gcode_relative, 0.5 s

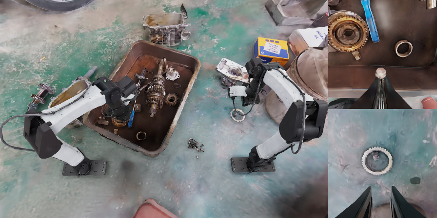R 282 -380 126, -1 0 -100, 100 -9 -1, 26. L 190 203 153, -3 -5 -100, -34 -94 6, 5. Camera -170 23 928, 47 0 -88, -2 -100 0

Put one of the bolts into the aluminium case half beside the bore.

T1 G91 G1 X0.0 Y0.0 Z0.0 A0.0 B0.0 C0.0 S24.7
T2 G91 G1 X45.3 Y129.5 Z6.8 A2.7 B0.2 C-4.3 S0.0
